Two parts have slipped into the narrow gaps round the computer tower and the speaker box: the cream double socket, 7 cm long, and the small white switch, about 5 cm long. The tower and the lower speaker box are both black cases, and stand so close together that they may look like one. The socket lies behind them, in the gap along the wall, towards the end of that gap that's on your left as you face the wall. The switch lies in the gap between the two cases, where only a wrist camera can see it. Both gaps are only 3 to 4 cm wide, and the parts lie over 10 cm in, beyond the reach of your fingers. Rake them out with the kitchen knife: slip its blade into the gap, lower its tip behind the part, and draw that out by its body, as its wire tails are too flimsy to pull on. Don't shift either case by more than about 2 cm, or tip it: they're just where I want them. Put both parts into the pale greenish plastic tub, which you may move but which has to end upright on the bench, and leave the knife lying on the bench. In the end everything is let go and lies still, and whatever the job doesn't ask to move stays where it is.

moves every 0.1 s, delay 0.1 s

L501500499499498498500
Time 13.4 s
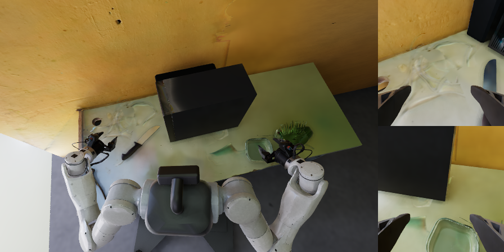C567 R584736326466559573591501542083e574735220 L384768351527559576594500466083e398742230

L501500499498496497500
L502500498496492493500
L504500497494489490500
L505500497493488489500
L505499498493488489500
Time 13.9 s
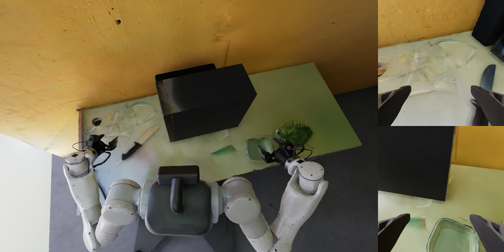C567 R584736326466559573591501542083e574735220 L385769349525562574597486480083e400744230

L504499498493487488500
L504499497493487488500e472470483
L504505493490487488500e465461482
L506506492489486487500e475470488
L506506492488485487500e484482495
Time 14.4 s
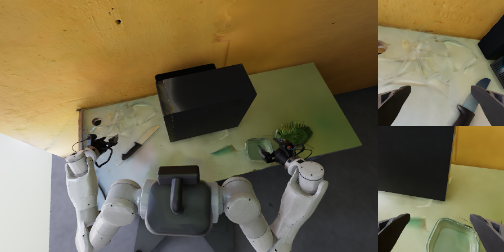C567 R584736326466559573591501542083e574735220 L387768348522565573593464504083e396739228

L507506492489485487500
L506504494491487488500
L506501496492488488500e493493501
L505500497492488488500e484482498
L504503495492488489500
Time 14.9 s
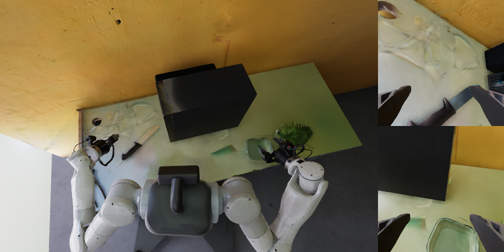C567 R584736326466559573591501542083e574735220 L390770345521572566576446535083e392735227

L504503495492487489500
L504502495492487489500e487483500
L505501496492488489500e487484500
L504503495491488489500
L504502495492487489500
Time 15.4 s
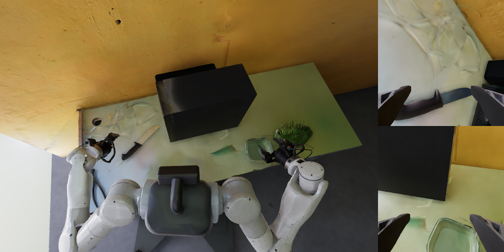C567 R584736326466559573591501542083e574735220 L393771343522576561551438559083e386728227

L504502495492487489500
L505503496492487489500
L505504497492488489500
L505506496492488488500
L504507495492487488500
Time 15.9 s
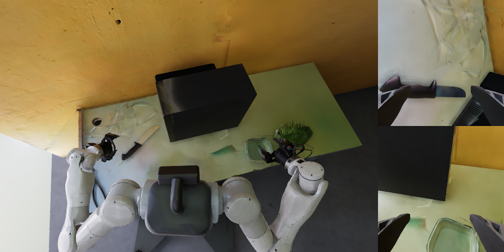C567 R584736326466559573591501542083e574735220 L395773340525579555521440577083e386728228

L505508495492487488493
L505508495492487488493
L505508495492487489493
L505508495492487489500e511513501
L506507495492487488495e513516501
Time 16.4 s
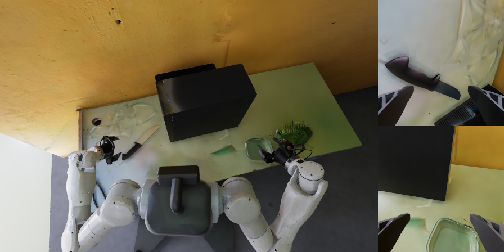C567 R584736326466559573591501542083e574735220 L398777338530581550488451586074e387731229

L506507496493487487500
L506507495493487488495
L506508495492487488500
L506508495492487488495
L505508495492487488500e516516502
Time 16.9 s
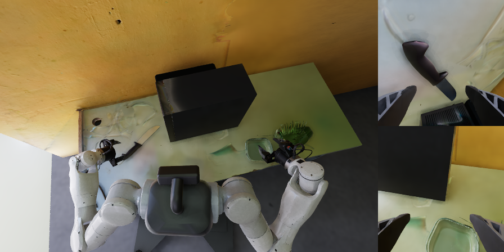C567 R584736326466559573591501542083e574735220 L401781335537580548457469585067e393737229

L506507495492488489495e518518503
L505505498494489490500
L503504498496492493500
L503504497496493494500
L503503498496493494500
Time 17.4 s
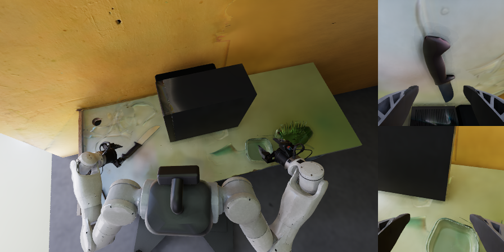C567 R584736326466559573591501542083e574735220 L403784333542578547437488577062e399743229

L503504498496493493500e511509503
L502503498497495495500e511509503
L501502499497496496500
L501501499497496496500
L501501500499497497500
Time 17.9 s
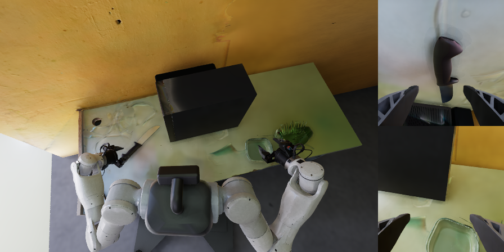C567 R584736326466559573591501542083e574735220 L405786332544577546429499571062e402745230

hold
hold
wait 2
L500502501
L500504501
L500504500
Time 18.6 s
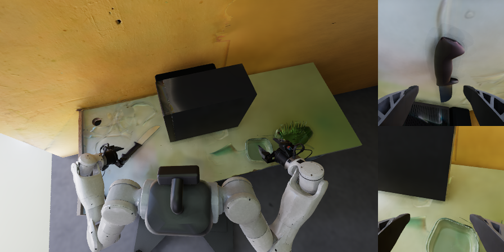C567 R584736326466559573591501542083e574735220 L405787332545576547428500569062e403746230

L501505500
L501506501
L501506501
L500504501
L500505501e505504502
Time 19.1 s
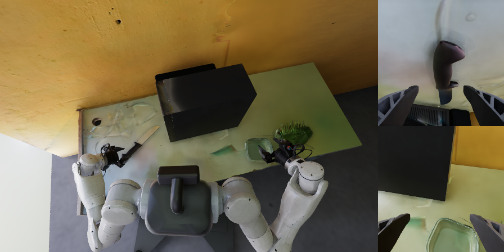C567 R584736326466559573591501542083e574735220 L405789332545576547428500569062e404746230

L501506501e506505503
L502505500
L501504500
L500505501
L501505501
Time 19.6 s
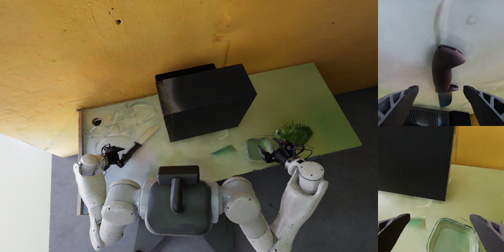C567 R584736326466559573591501542083e574735220 L405791333545576547428500569062e405748231

L501506501
L501504500500499500500
L500504500
L500505501
L501507501
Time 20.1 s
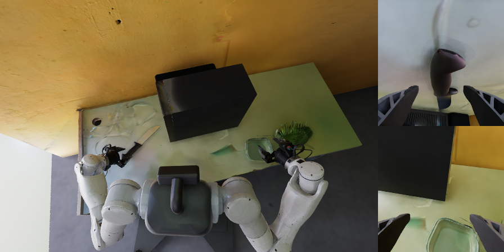C567 R584736326466559573591501542083e574735220 L405793333545576547427500568062e406748232

L501505500
L501504500
L500505500
L501506500
L501505500
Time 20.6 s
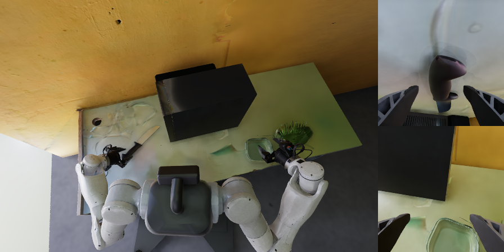C567 R584736326466559573591501542083e574735220 L405796334545576547427500568062e406749232

L501505500
L500505500
L500506500
L501504500
L501505499
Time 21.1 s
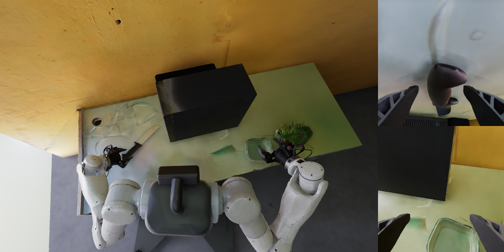C567 R584736326466559573591501542083e574735220 L405798334545576547427500568062e407749232

L501506499
L501506499
L500504500
L500504500e505504503
L501506500e505504503
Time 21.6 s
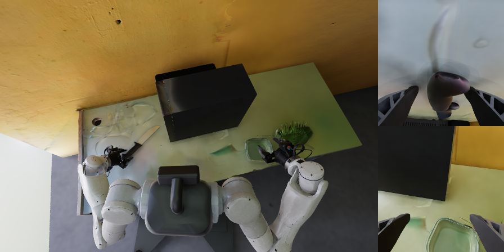C567 R584736326466559573591501542083e574735220 L405800333545576547427500568062e407749232

L501504500
L500500500
hold
hold
hold
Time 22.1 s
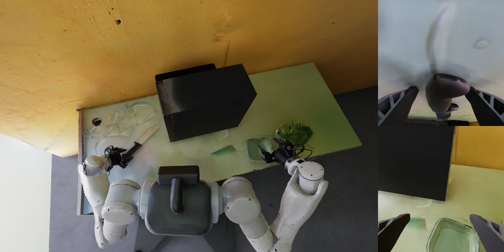C567 R584736326466559573591501542083e574735220 L405801334545576548427500568062e409750233

L500500500500500500480
L500499500500500500480
L500499500500500500460
L500499500501500500460
L500499500501500500471
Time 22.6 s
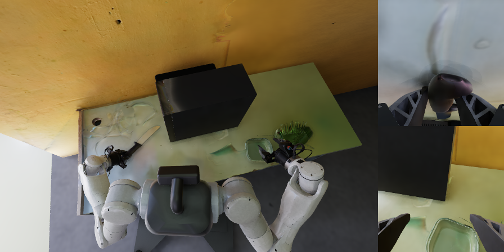C567 R584736326466559573591501542083e574735220 L405801334545576547427500568029e409750233

L500500500500500500474
L499500500500500500474
L500500500500500500474
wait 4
L499492500502501502490
L498484500504502503490
L495475505508505506490
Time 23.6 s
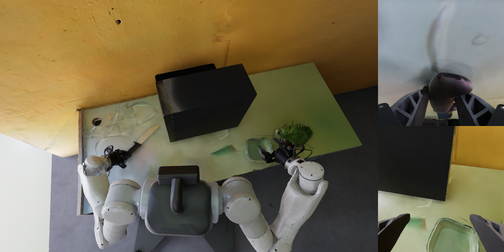C567 R584736326466559573591501542083e574735220 L404799334544576548428498569028e408750233

L494471509510508509490
L493476517512509511490
L493484522513509511490
L492489524513508511490
L492490525513508511490
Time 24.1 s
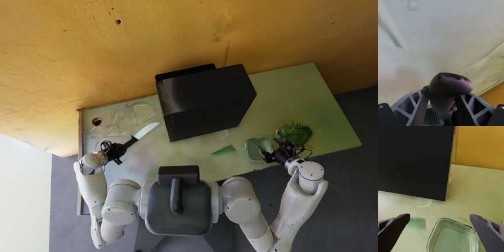C567 R584736326466559573591501542083e574735220 L400788341538573558441471575028e405749233

L493491525513509511490
L493491525513509511490
L492491525513509511490
L492491525513509511490
L492491525513508511490e497503514
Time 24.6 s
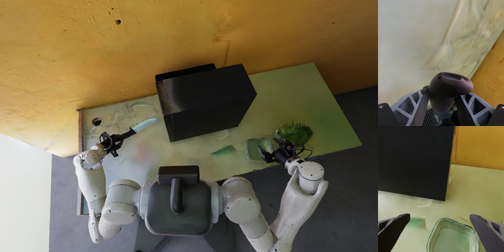C567 R584736326466559573591501542083e574735220 L396783354533565568463442573028e402749239

L493491525513508511490e497503514
L495488525513509510490
L497488524513509511490
L499486523513508511490
L503484521513509511490
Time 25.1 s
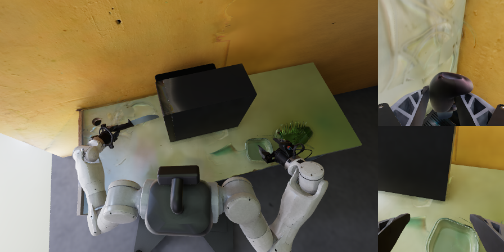C567 R584736326466559573591501542083e574735220 L392777367531555578489421560028e399749245

L504482521513509511490
L505482521513509511490
L505482521513509511490
L504482521513509511490
L504482521513509511490
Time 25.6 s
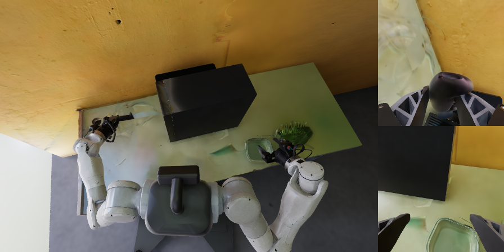C567 R584736326466559573591501542083e574735220 L394768378534542584517409539028e397749251

L504481521513509510490
L504482520512508510490e484488511
L504484519512507510490e480485510
L503490513508506507490
L502494508505504504490
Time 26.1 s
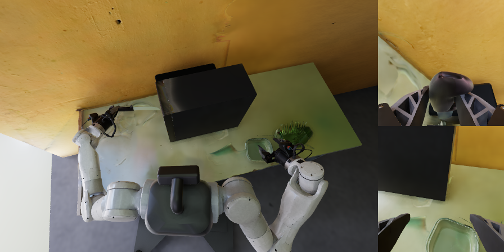C567 R584736326466559573591501542083e574735220 L396759388540531586539409514028e391745257

L500496504503502502490
Le493494499
Le493494498
hold
hold
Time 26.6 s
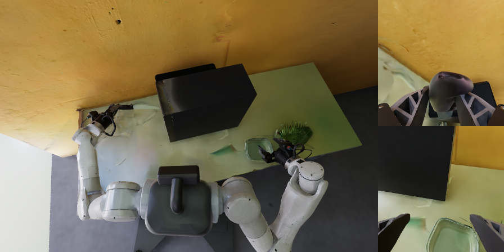C567 R584736326466559573591501542083e574735220 L396757390541529586542410510028e389743259

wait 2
L508502501
L516504501
L528506502
L534507503e506505499
L532505503e505504500
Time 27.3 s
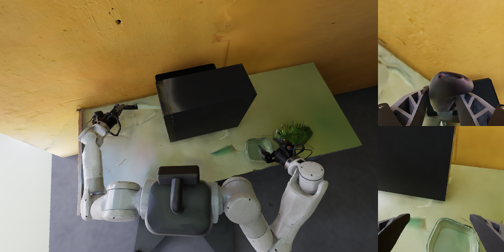C567 R584736326466559573591501542083e574735220 L403759391541529587542410511028e391745259

L531505504
L533505507
L532504506
L531503506
L533504507
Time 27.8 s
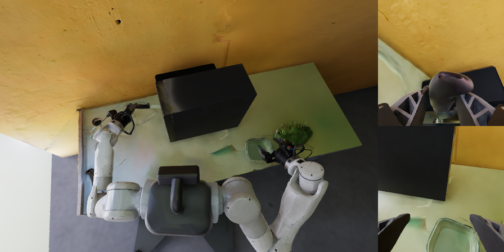C567 R584736326466559573591501542083e574735220 L419763394541529586542410511028e396749261

L531503506
L530504506
L533504507
L531504506
L529506506
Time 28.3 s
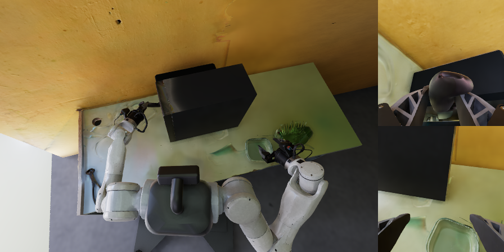C567 R584736326466559573591501542083e574735220 L436766398541529586542410511028e403753265

L530511507
L526516505
L519517504e516506504
L511513503e512505502
L509509502
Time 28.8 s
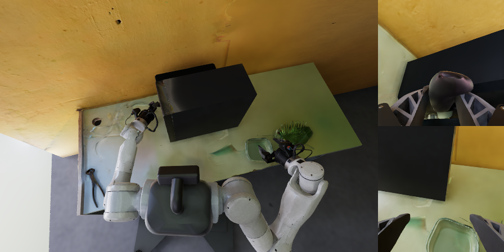C567 R584736326466559573591501542083e574735220 L448772401541529586542410510028e410756268

L501499501500499503490
L497493499499500505490
L491485498498500510490
L487478498497500513490
L483475497498500513490
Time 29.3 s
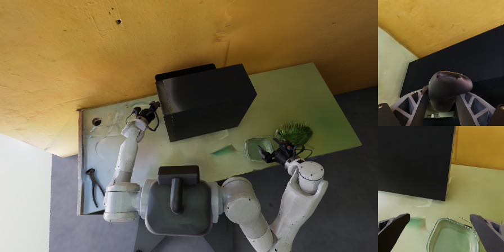C567 R584736326466559573591501542083e574735220 L447770401538536585550415513028e409755269

L480476497498500513490
L474479495498500512490
L470480495499500510490
L467487494500500507490
L466492493500500504490
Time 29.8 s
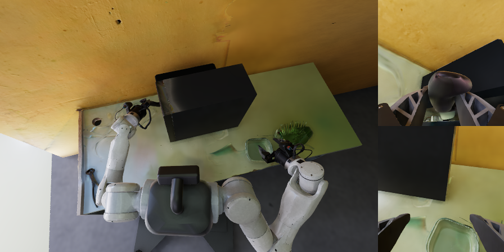C567 R584736326466559573591501542083e574735220 L434760398530546583567427517028e401751271

L478498495
L478499496
L472499494
L475500496e495498493
L477500495e495498493
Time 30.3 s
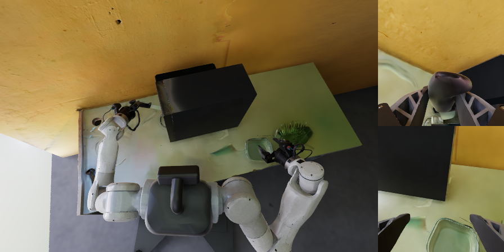C567 R584736326466559573591501542083e574735220 L420758395528547583568429517028e395748266

L471500493500500501490
L474500496
L477501495
L470500493
L475500496
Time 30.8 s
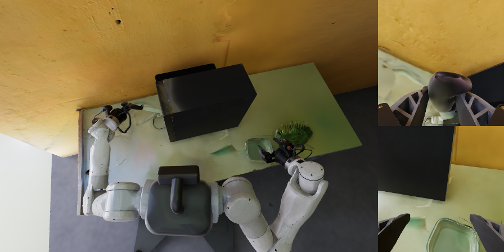C567 R584736326466559573591501542083e574735220 L408758391528547583569430517028e391745262

L486501497e488489496
L488500497e486487495
L488495500500500500490
L494489504500500497490
L491484516501500493490
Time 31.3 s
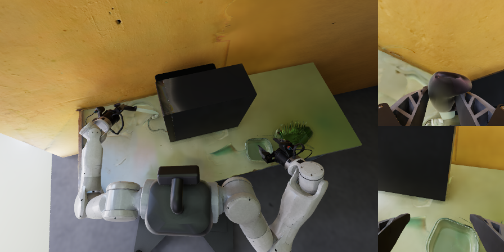C567 R584736326466559573591501542083e574735220 L401756390529547583568429517028e386741261

L486484527502499491490
L489492518502499494490e493490514
L491501519501500494490e493490514
L488506527501500493490
L484505532501499491490
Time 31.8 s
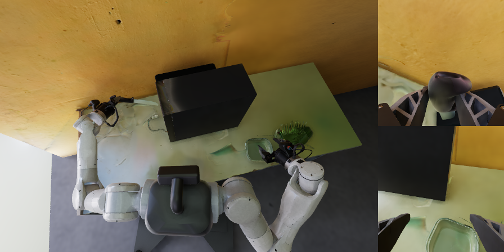C567 R584736326466559573591501542083e574735220 L396752401535540585558420514028e384738269

L489503520500499494490
L491504517501499496490
L493503519502500495490e499491518
L493505519500500495490e498489519
L491503516500500497490
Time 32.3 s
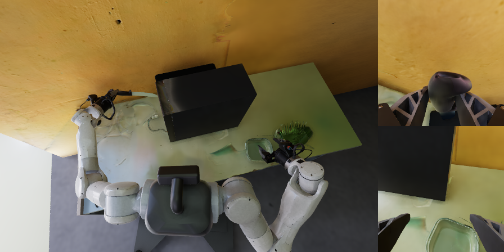C567 R584736326466559573591501542083e574735220 L392754412539533586549413512028e386736281

L494502512500500497490
L496503509500499497490
L498502508
L498501507500500498490e498493506
L498500506e496492506
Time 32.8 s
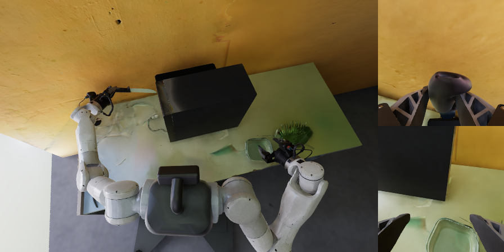C567 R584736326466559573591501542083e574735220 L390754418540531586544411511028e387733287

L495501505
L497500505501500499490
L498500505
L500501504
hold
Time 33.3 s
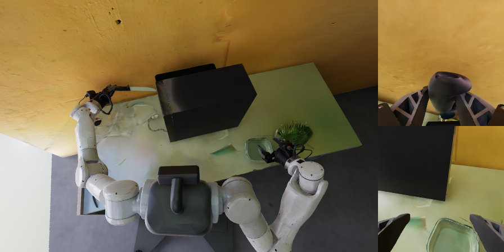C567 R584736326466559573591501542083e574735220 L388755420541530586543410511028e387731290

hold
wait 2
L507504501500499499490
L513508502500497499490
L524511504
L531509506500498500490
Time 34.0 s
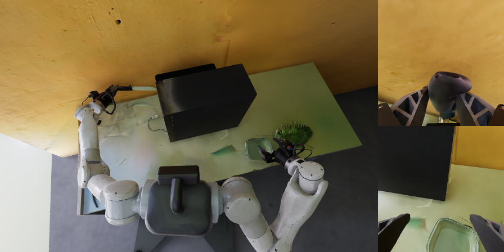C567 R584736326466559573591501542083e574735220 L392757421539529587542410512028e388733290

L527507505
L528505504
L530504507
L531503506
L530503506
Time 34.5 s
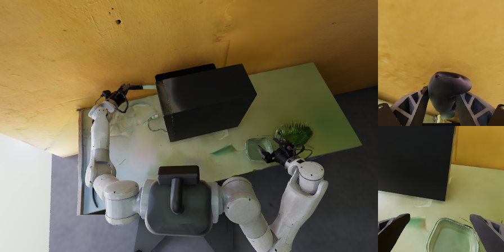C567 R584736326466559573591501542083e574735220 L407761425538529588541410513028e394738291

L532502508
L531502506
L528502507500500501490
L530503509
L527502506
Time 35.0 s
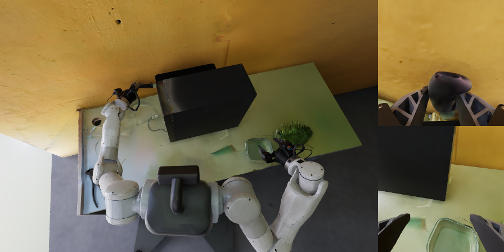C567 R584736326466559573591501542083e574735220 L422763429537530588542410513028e400741294

L524504506500501500490
L527505508
L531509507
L525512506e519505507
L515515504e516504505
